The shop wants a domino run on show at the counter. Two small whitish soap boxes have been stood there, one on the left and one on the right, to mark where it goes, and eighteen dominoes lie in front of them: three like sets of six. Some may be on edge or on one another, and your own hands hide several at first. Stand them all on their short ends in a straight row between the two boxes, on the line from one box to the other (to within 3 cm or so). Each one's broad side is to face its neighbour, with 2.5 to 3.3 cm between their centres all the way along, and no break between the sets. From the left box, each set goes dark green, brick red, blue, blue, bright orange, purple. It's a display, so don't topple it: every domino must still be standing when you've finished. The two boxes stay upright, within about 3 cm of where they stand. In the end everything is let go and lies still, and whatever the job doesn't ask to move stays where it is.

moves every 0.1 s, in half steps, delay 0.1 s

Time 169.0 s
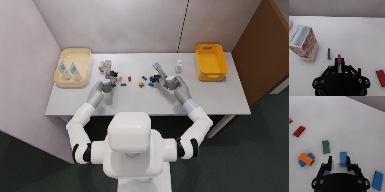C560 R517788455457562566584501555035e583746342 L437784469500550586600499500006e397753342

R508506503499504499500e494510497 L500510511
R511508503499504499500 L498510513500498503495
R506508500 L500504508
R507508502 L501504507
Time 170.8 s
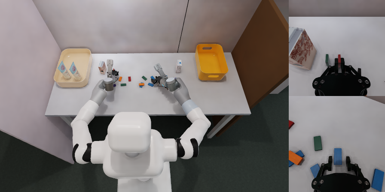C560 R520796457459563566586500552029e581748342 L437790476499550587600500501007e403753346

R496506498500498500465 L500504500499500499513
R497504497500500500478 L500504500499500499510
R497504497500500500482
R496492496500500500482 L500494489
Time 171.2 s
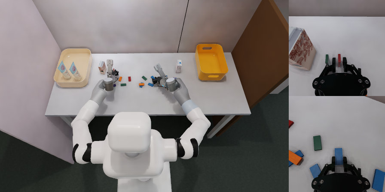C560 R520796457459563567585500552019e581748342 L437791476499550586600500501018e403753346

R497480497499500499482 L501486477
R497468500500498500490 L499472462
R497460503 L501464449
R494460500501496504490 L522462451499504493508
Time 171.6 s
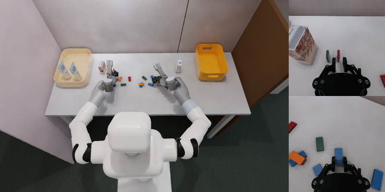C560 R519790456458563566585501553019e582747342 L439785467500551586600499501019e399754342

R492460497503494506490 L538466456495506486508
R487466495503494506490 L548468463491508476506
R480470494503492509490 L554470470488508467500
R472476491503488511490 L554474476487508466500
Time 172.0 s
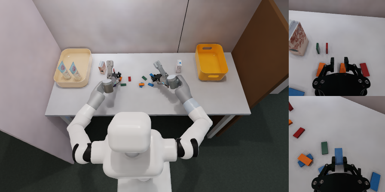C560 R516785455453560564582503557019e584745342 L448780461513556582598483497026e398756340

R472480491503486511490 L561476477487510466500
R469488491503484511490 L566480479487512463500
R468494489504484513490 L565482482487512463500
R468498489504482516490 L563486484487510466500
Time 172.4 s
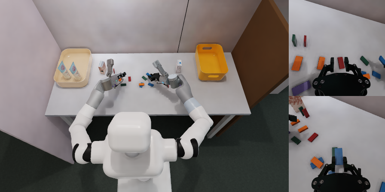C560 R509780453440553560574509566019e584745343 L462776456535558574590457492026e401758340

R466502488504480516490 L564490486485510467500e534516504
R469504491502480514490 L553494488484510466500e530514502
R468500492502482514490 L540496492484510463500
R472498494503486511490 L524502496485508464500
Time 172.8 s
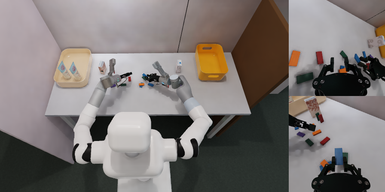C560 R502780451425542551561516577019e582745344 L474773453557552563572432491026e405759341

R472500494504486510490 L523504498485508464500
R473498495503486509490 L521506496484510466500
R475500497501488507490 L520504498484510466500
R473494498501492507490 L520502500485508467500
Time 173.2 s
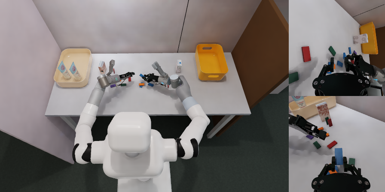C560 R498779450418536545554518582019e579745346 L479774452572543554554416494026e407759342

R475496497501494504490 L520504500485508467500
R482496495 L511504500491506481500
R484498498 L507506502495502491500
R483498497499498501490 L513500499497502491500
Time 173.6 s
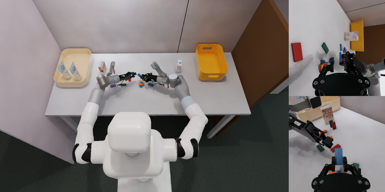C560 R495778450417534544552518584019e577745347 L482775452580535548541409498026e410759344

R480496497 L514504498497502491500e497494506
R489498497 L508504500e491492505
R489498497 L503508500
R484496498 L506506500
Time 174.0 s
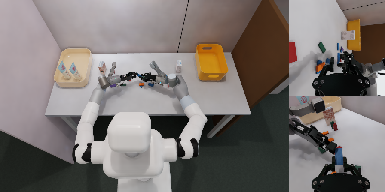C560 R493777450416534543551519584019e576745348 L484775452582532547537407499026e410758344

R483496497 L510504499
R487496495 L509504497
R493500496 L504504499
R494502497
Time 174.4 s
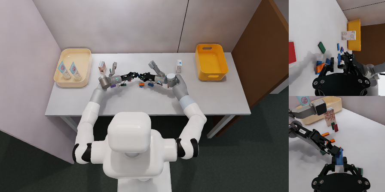C560 R491776450416534543551519584019e576745348 L486776452582532547537407499026e410758344

R496502498
R496502498
R496502498
R496502496
R496502496
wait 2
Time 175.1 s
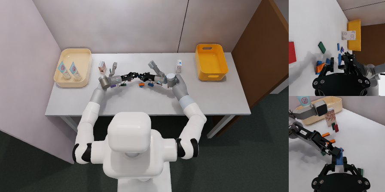C560 R491776450416534543551519584019e576745348 L486776452582532547537407499026e410758345

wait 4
L499500499499502501474
L499502496499502501474
L499500499500502500486
L499500499500502500495
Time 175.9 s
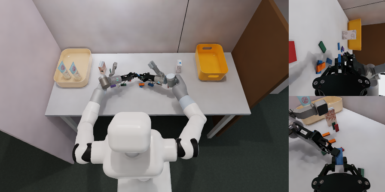C560 R491776450416534543550519584019e576745348 L486776452583533546537407499006e410758345

R501500501500500500517 L499500499500500500495
R501500501500500500517 L499500499500500500495
R511496495500500500514 L489502505
R523494489 L476502512501500501495
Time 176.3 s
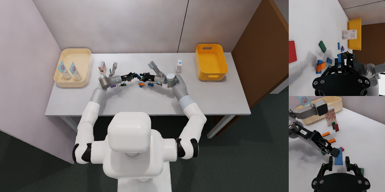C560 R492776449416534542550519584035e578745347 L485776452583533545537407499006e409757345

R548498490501502499500 L456506520505496514495e473480506
R567500492501506499500 L443510524509492524495e465480503
R578506500499510499500 L440506521513492529495
R576510507497512497500 L444506517513492531495
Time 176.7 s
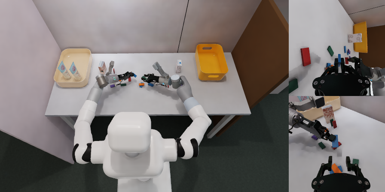C560 R505778448419536546554519582035e583745343 L474779456574543552553415495006e405755345

R551506507499510496500 L463502510509494521495
R549506508499514496500 L463500510511494523495
R558508511497518494500 L447506514513490531495
R572514514496524490500 L440506518516488534495
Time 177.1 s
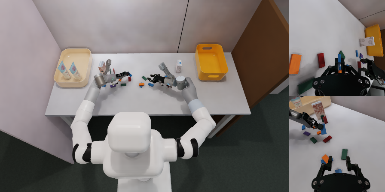C560 R516780450427541554565518574035e589744339 L465780460560552561569429492006e400753344

R570514516496526490500 L442508517516490534495
R568516513495530489500 L447510514515490536495
R568516513493534487500 L447510514515490536495
R552512508493534487500 L463504510515492533495
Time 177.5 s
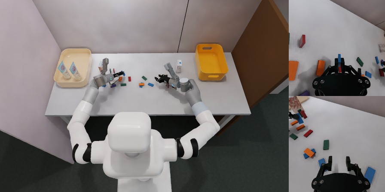C560 R529784453443549566580514559035e592745335 L455782463543557570584447491006e398753343

R539508507493534487500 L470504509515490536495
R524504505495532489500e483530488 L480504508515490536495
R515502505493532490500e472534494 L484504507515490533495
R511504503495528491500 L487504507515492533495
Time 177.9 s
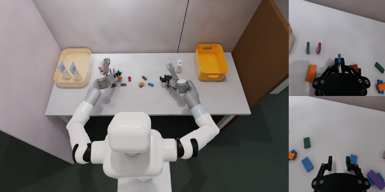C560 R538786454468558575593507535035e590749332 L448783466521557579596472495006e397753343

R511504503496524493500 L488506508513492534495
R515504505497520494500 L491508511513492531495
R513504505497516497500 L494508514513492529495
R508502503499510499500 L494508508505496517495
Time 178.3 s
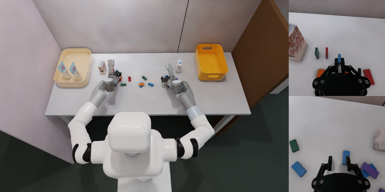C560 R542788455483562577598502520035e586753332 L445785468502551586600496500006e400753344

R506500503499506499500 L501506507500500506495
R511502503499508499500 L497504511503498503495
R513502505500508500500 L498506513
R508502503 L501506507
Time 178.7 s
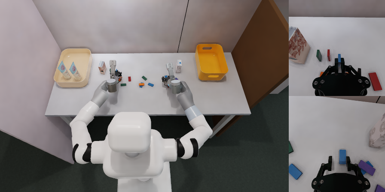C560 R544789455488563577599501515035e584754333 L445787470500550586600499501006e402753345

R508502503 L500502508
R513502505500504500500 L500504511
R515504505 L498504513
R508500503 L498502507
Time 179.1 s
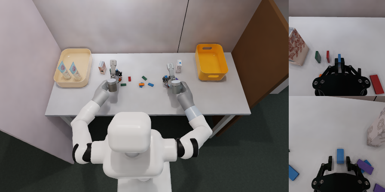C560 R545790455489563577599500514035e584754332 L445788472500550586600499501006e403753346

R503498503
R503496503
R503496503
R503496503
R503496503
R503496503
R501496501
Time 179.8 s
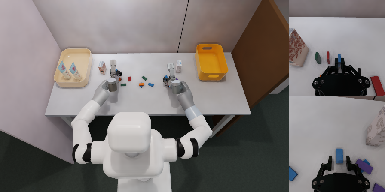C560 R546790455489563577599501513035e584754332 L445788472500550586600499501006e404753347

R501498501
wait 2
R500510503 L500508506
R500522506 L500514511500500503495
R497530506 L501518513
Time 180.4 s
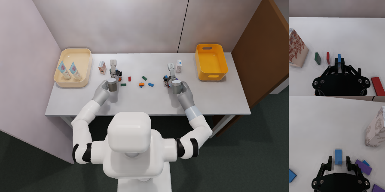C560 R546792456490562577599501513035e584754332 L445789474499550587600500501006e405752347

R494532503 L501514513
R494522503 L500512508
R496516501 L500508506
R494508500499500499465 L500504503500500500514
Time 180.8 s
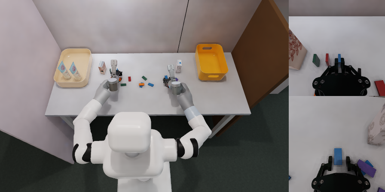C560 R546796457490563577599501513035e583755333 L445791476499550587600500501006e406752348

R496504498499500499465 L500504500499500499514
R494502500500500500478 L500504500499500499510
R496502498500500500482
R496488498500498500482 L500494489
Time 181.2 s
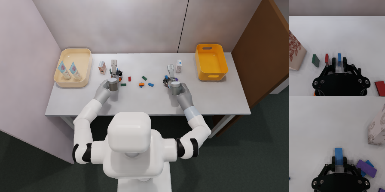C560 R546796457490563577599500512020e583755333 L445792476499550586600500501018e406752348

R496476498500498500482 L501484477
R484456498501498501490 L501474463
R473444498501496501490 L501468455
R455448496504492504490 L519466457497504491508
